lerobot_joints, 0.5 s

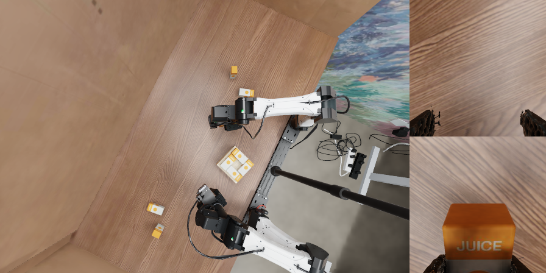R joints 27 105 86 -67 0 -12, 326 -90 126, 9 5 -99, 63 -78 2, 36. L joints 7 64 46 -46 11 31, 268 253 144, 45 -13 -88, -43 -90 -9, 61. Camera 366 72 964, 3 -6 -100, -90 -44 0
{"right_j1.pos": 27.1, "right_j2.pos": 105.2, "right_j3.pos": 86.0, "right_j4.pos": -67.1, "right_j5.pos": -0.5, "right_j6.pos": -11.9, "right_grip.pos": 39, "left_j1.pos": 7.4, "left_j2.pos": 64.2, "left_j3.pos": 46.4, "left_j4.pos": -45.7, "left_j5.pos": 10.6, "left_j6.pos": 31.3, "left_grip.pos": 67}

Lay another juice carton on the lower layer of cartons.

{"right_j1.pos": 31.4, "right_j2.pos": 101.6, "right_j3.pos": 87.7, "right_j4.pos": -69.2, "right_j5.pos": -1.0, "right_j6.pos": -13.5, "right_grip.pos": 28, "left_j1.pos": 12.8, "left_j2.pos": 67.6, "left_j3.pos": 44.6, "left_j4.pos": -37.7, "left_j5.pos": 6.6, "left_j6.pos": 15.1, "left_grip.pos": 68}
